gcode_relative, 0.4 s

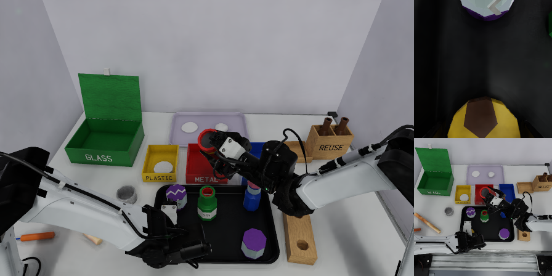R 330 -5 222, 65 76 3, -64 57 -52, 59. L 159 98 16, 51 0 -86, 1 -100 0, 70. Camera -169 5 677, 75 0 -66, 1 -100 1

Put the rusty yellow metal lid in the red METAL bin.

T1 G91 G1 X0.0 Y0.0 Z0.0 A0.0 B0.0 C0.0 S18.9
T2 G91 G1 X0.6 Y0.0 Z0.0 A0.1 B-0.1 C0.0 S18.7
